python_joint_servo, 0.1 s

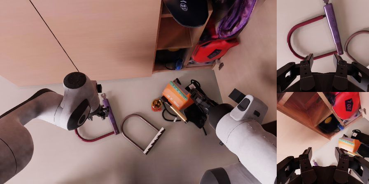R joints 20 -67 -14 -166 -8 145 -2, 377 -271 450, 68 25 -69, -26 -79 -55, 51. L joints 5 0 -34 -142 -8 134 -70, 373 106 146, -16 -3 -99, 5 -100 2, 44. Camera 186 -86 1098, 30 1 -95, 0 -100 -1
right.servo_j([0.352, -1.169, -0.245, -2.890, -0.148, 2.536, -0.040])
right.gripper.move(0.051)
left.servo_j([0.087, -0.004, -0.592, -2.487, -0.148, 2.346, -1.230])
left.gripper.move(0.044)

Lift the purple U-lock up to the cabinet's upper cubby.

right.servo_j([0.407, -1.207, -0.305, -2.924, -0.171, 2.608, -0.147])
left.servo_j([0.044, 0.193, -0.587, -2.393, -0.080, 2.421, -1.590])
